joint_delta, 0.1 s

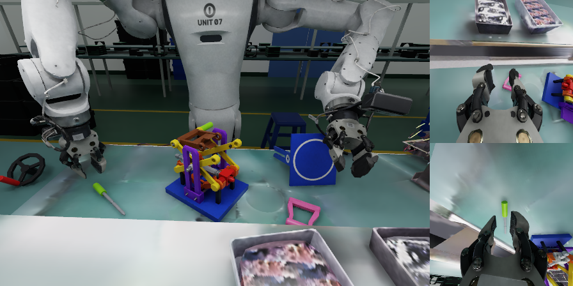R joints -138 70 97 -93 -153 16 -30, 412 -309 64, -2 -3 -100, -76 65 -1, 29. L joints 31 -15 -5 -111 -3 22 9, 502 299 145, 87 -22 -44, -16 -97 17, 32. Camera 844 18 394, -87 0 -49, 0 100 0

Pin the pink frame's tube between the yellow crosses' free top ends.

R500500500500500500500501 L517487462477427572464501
